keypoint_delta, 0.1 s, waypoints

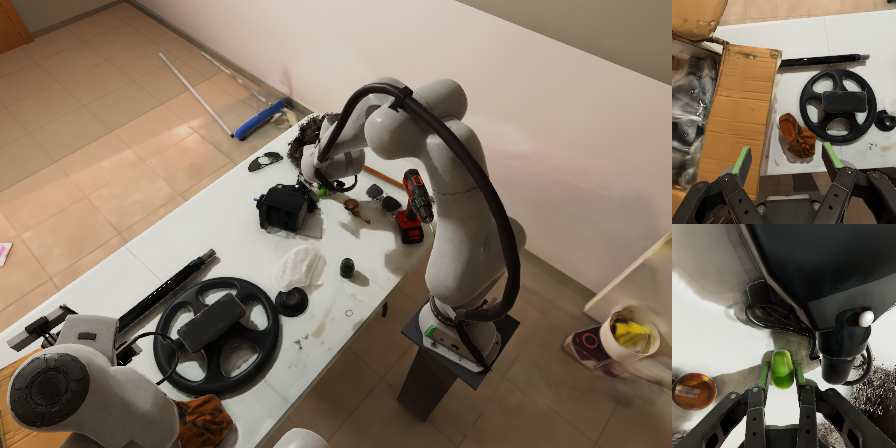R -38 1106 985, -13 99 11, -76 -17 63, 36. L -398 729 222, -36 89 29, 66 2 75, 90. Camera 1125, 0 80 60, 100 0 0

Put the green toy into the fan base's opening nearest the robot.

R495500502505498497511504492
